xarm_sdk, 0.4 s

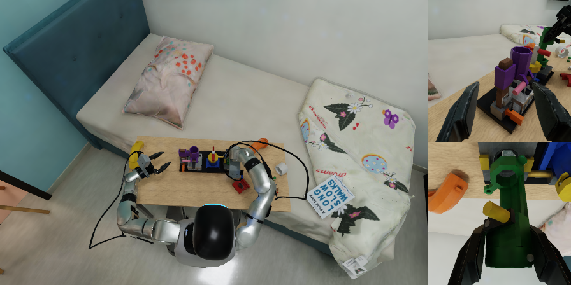R 392 -96 241, 49 1 -87, -3 100 -1, 45. L 329 219 263, 67 -75 0, -75 -67 0, 60. Camera -105 -14 1226, 48 1 -87, 6 -100 2
right.set_servo_cartesian([391.6, -96.0, 241.0, -179.4, 29.5, -177.9])
right.set_gripper_position(484)
left.set_servo_cartesian([329.4, 219.2, 262.9, 104.7, -89.9, 27.1])
left.set_gripper_position(639)

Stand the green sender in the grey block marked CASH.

right.set_servo_cartesian([390.4, -95.0, 231.8, -178.8, 29.2, -177.4])
right.set_gripper_position(0)
left.set_servo_cartesian([329.5, 218.9, 262.9, 73.1, -89.8, 58.6])
left.set_gripper_position(646)
